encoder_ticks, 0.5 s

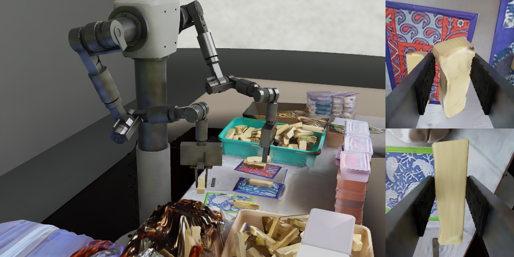R joints 102 -111 -86 -93 -24 101 69, 314 -206 100, 2 -4 -100, -96 -27 -1, 30. L joints -115 -102 131 -65 -10 94 -42, 498 179 84, -6 0 -100, 0 -100 0, 34. Torso joints 400. Base. Camera 833 -1676 910, -33 88 -34, 94 35 0
3204,790,1075,993,1778,3199,2831,30,738,889,3542,1310,1929,3114,1567,34,400,0,0,2048

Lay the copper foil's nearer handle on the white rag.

3185,769,1079,1023,1760,3155,2874,0,738,889,3542,1310,1929,3114,1567,0,400,0,0,2048
